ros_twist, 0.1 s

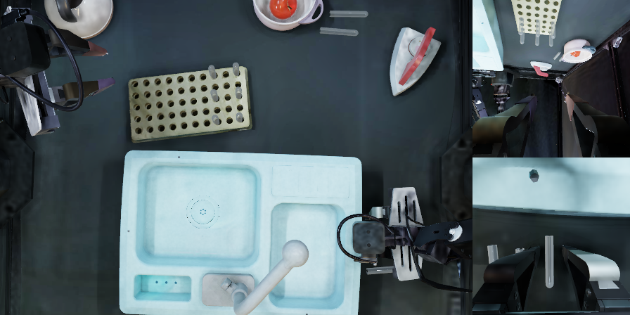R -91 -247 13, -2 35 -94, 100 4 -1, 30. L 145 182 257, 22 -78 -58, 96 26 0, 32. Camera 3 1 875, 4 0 -100, 1 -100 0

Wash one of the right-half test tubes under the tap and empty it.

right_twist: {linear: {x: -0.003, y: 0.005, z: 0.003}, angular: {x: 0.01, y: -0.04, z: 0.04}}
right_gripper: {position: 0.000}
left_twist: {linear: {x: 0.000, y: 0.000, z: 0.000}, angular: {x: 0.00, y: 0.00, z: 0.00}}
left_gripper: {position: 0.032}
